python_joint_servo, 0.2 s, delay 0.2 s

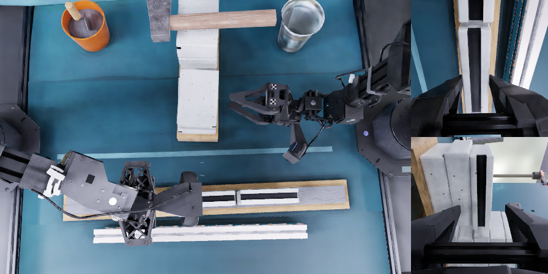R joints -12 23 65 -7 -88 -89, 62 -80 116, 10 99 0, 0 0 100, 54. L joints -21 10 17 1 64 -23, -136 116 94, 1 1 -100, -100 -1 -1, 30. Camera -156 -11 847, 20 -1 -98, -4 -100 0
right.servo_j([-0.212, 0.397, 1.135, -0.114, -1.531, -1.553])
right.gripper.move(0.054)
left.servo_j([-0.375, 0.180, 0.294, 0.010, 1.111, -0.402])
left.gripper.move(0.030)

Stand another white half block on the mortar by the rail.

left.servo_j([-0.375, 0.180, 0.291, 0.011, 1.111, -0.401])
left.gripper.move(0.054)
